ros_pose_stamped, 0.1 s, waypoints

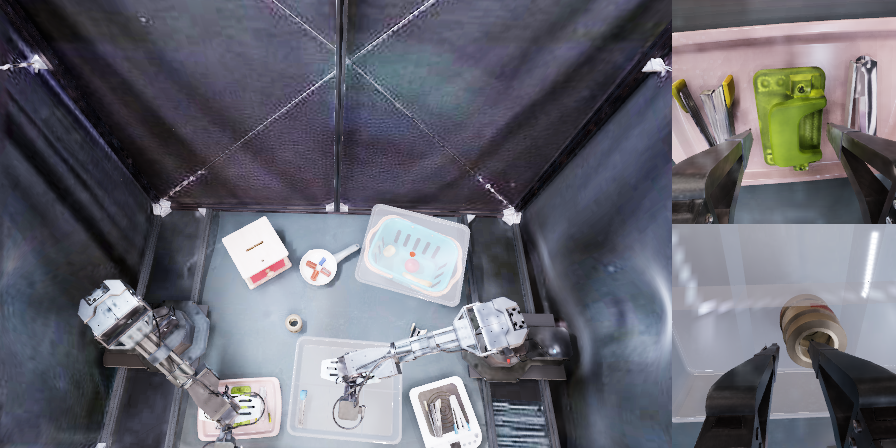R -94 -46 64, 0 0 -100, 6 100 0, 22. L -184 251 29, 1 0 -100, -6 100 0, 61. Camera -222 1 1250, 44 0 -90, 2 -100 1
right_pose: {position: {x: -0.0936, y: -0.0459, z: 0.0639}, orientation: {x: -0.029, y: -1.000, z: -0.002, w: 0.000}}
right_gripper: {position: 0.0217}
left_pose: {position: {x: -0.1836, y: 0.2512, z: 0.0286}, orientation: {x: -0.031, y: 1.000, z: 0.000, w: 0.004}}
left_gripper: {position: 0.0605}

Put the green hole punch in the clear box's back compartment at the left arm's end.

right_pose: {position: {x: -0.0936, y: -0.0462, z: 0.0631}, orientation: {x: -0.032, y: -0.999, z: 0.002, w: -0.002}}
right_gripper: {position: 0.0215}
left_pose: {position: {x: -0.1824, y: 0.2524, z: 0.0253}, orientation: {x: -0.037, y: 0.999, z: 0.001, w: 0.004}}
left_gripper: {position: 0.0618}
